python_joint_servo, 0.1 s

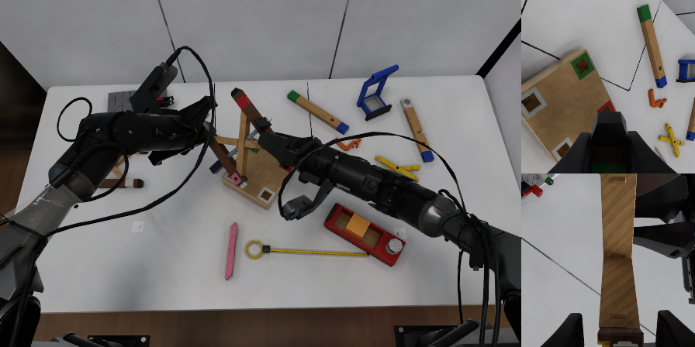R joints 27 89 -45 -46 -42 -95, 340 -12 275, 54 83 -14, -45 43 78, 40. L joints -20 90 -73 -21 40 -38, 384 111 242, 46 -45 -76, 33 -71 62, 18. Camera 1 4 861, 43 1 -90, -3 -100 -2
right.servo_j([0.477, 1.555, -0.785, -0.811, -0.732, -1.666])
right.gripper.move(0.040)
left.servo_j([-0.352, 1.569, -1.272, -0.368, 0.706, -0.658])
left.gripper.move(0.018)

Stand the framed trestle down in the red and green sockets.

right.servo_j([0.477, 1.555, -0.785, -0.810, -0.730, -1.667])
right.gripper.move(0.035)
left.gripper.move(0.000)
